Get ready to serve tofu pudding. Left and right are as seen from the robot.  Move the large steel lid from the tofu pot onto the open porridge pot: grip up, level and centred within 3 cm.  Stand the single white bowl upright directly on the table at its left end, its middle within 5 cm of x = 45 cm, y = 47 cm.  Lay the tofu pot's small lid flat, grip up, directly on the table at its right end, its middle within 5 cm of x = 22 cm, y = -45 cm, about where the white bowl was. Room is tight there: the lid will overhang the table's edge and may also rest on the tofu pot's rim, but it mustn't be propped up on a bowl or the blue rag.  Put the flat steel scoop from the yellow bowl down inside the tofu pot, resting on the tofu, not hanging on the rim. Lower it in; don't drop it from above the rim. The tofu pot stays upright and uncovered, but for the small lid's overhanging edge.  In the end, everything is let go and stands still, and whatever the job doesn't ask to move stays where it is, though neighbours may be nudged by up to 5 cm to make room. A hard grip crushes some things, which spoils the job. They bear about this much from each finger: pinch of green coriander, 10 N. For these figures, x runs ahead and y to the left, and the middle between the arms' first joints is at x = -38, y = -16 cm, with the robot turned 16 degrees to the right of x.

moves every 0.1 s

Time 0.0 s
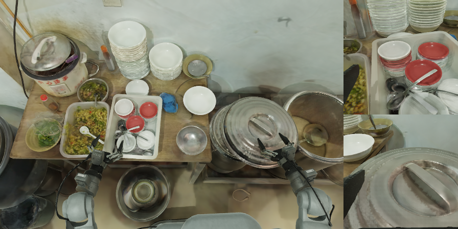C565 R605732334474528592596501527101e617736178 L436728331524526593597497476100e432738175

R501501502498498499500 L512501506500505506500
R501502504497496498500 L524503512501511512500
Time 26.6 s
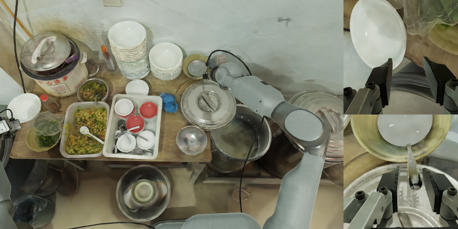C565 R546745419487583554598501521029e600650306 L321736348481585549535552422033e384684234

R502505504500500500472
R500502501500500500472
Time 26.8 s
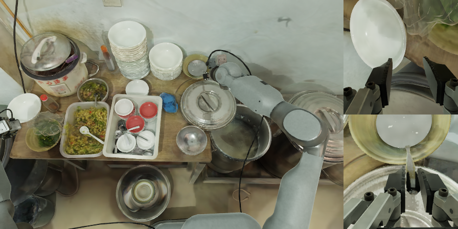C565 R546745420487583554598501521015e599650306 L321736348481585549535552422033e384684234

R501501500500500500482
R501501500500500500489
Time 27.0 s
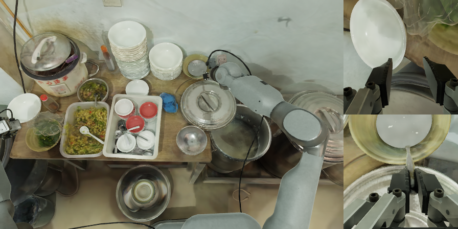C565 R546745420487583554598501521012e599650306 L321736348481585549535552422033e384684234

R501501500500500500489
R501501499500500500489
R501486498
R502471496
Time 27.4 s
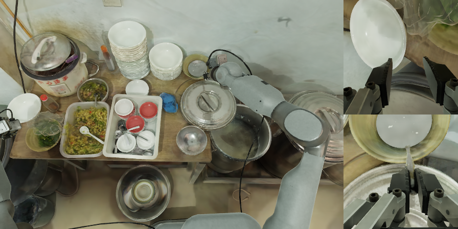C565 R547743419488583554598501521012e600649305 L321736348481585549535552422033e384684234

R501453496
R500445494e503468486
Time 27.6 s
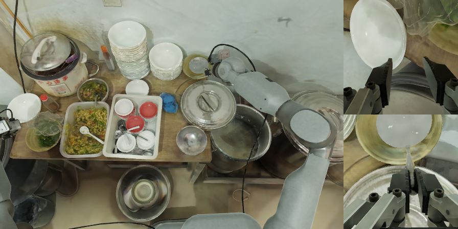C565 R547733418487584554598501521012e601644303 L321736348481585549535552422033e384684234

R499464497e501478490
R501486500
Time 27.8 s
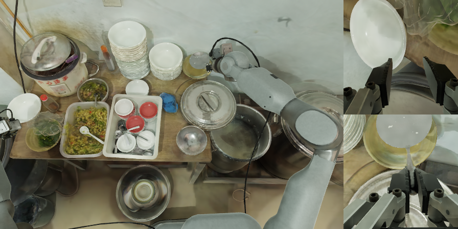C565 R547727418487583555598501521012e601640301 L321736348481585549535552422033e384684234

R500502498
R499501499
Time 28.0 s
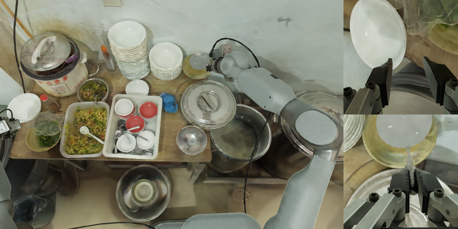C565 R547727417487583554598501521012e601640301 L321736348481585549535552422033e384684234

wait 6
R508500488500501500490
R517501476500503500490
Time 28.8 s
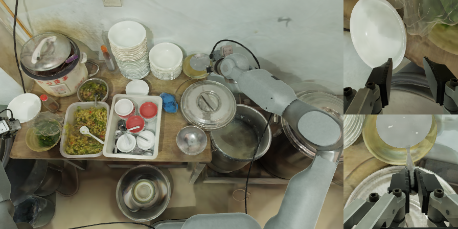C565 R549727415488583555598501520012e604639300 L321736348481585549535552422033e384684234

R522501470500504500490
R520501469500503500490
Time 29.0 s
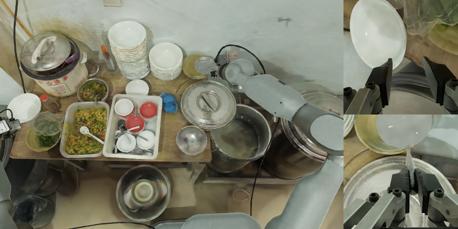C565 R552727410490583555598501517012e608637297 L321736348481585549535552422033e384684234

R519501469499503500490
R520500469499503500490
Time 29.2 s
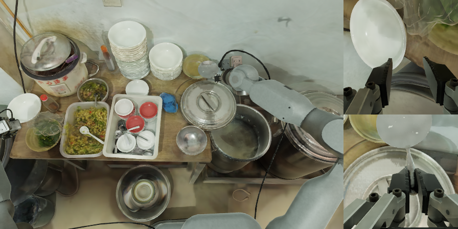C565 R557728403491583555599501515012e615635292 L321736348481585549535552422033e384684234

R519500470500503500490
R520500470500504500490
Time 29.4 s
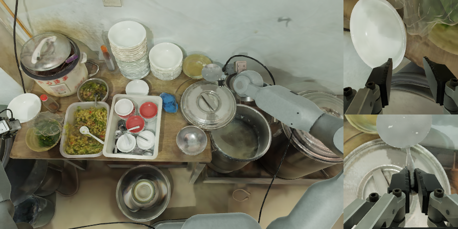C565 R561728397493583555599501512012e619633288 L321736348481585549535552422033e384684234

R520501469500504500490
R520500469500503501490
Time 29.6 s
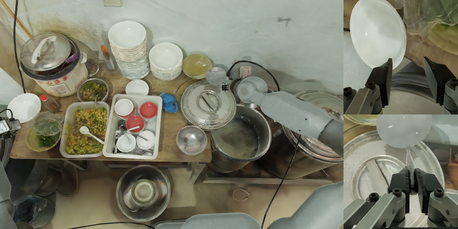C565 R565728391494583556600501509012e624633284 L321736348481585549535552422033e384684234

R519501469499503501490e528505479
R520501470500504500490e527507479
